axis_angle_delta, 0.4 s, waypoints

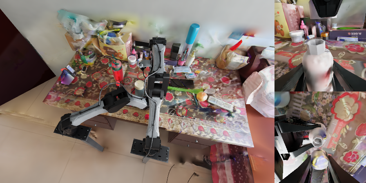R 471 -166 122, 2 0 -100, 95 31 2, 27. L 460 -156 40, 93 38 -1, 38 -93 -3, 40. Camera -123 -194 809, 52 12 -85, 23 -97 0

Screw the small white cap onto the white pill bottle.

right position: -0.1 0.0 0.1; rotation: 0.28 -0.96 -0.05 0.2; gripper: 0.0
left position: 0.0 0.0 0.0; rotation: -0.99 -0.13 -0.02 0.2; gripper: 0.0
